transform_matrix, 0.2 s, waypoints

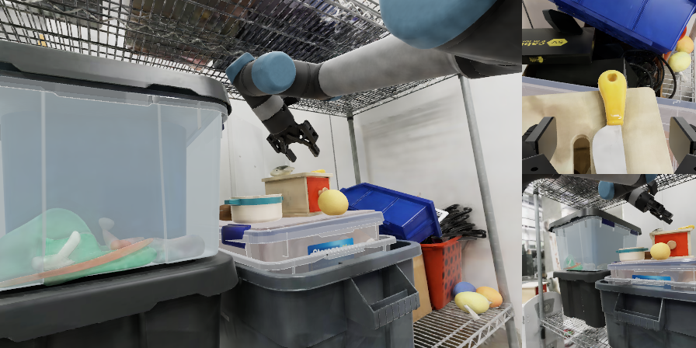R 854 -105 418, 18 -71 -68, -97 -25 0, 73. Camera 276 345 287, 88 -47 12, -46 -88 -8
matrix: 0.169 -0.969 0.182 0.854 -0.661 -0.248 -0.708 -0.105 0.731 -0.001 -0.683 0.418; gripper: 0.073

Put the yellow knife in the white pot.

matrix: 0.167 -0.972 0.168 0.860 -0.686 -0.237 -0.688 -0.132 0.708 0.000 -0.706 0.393; gripper: 0.042
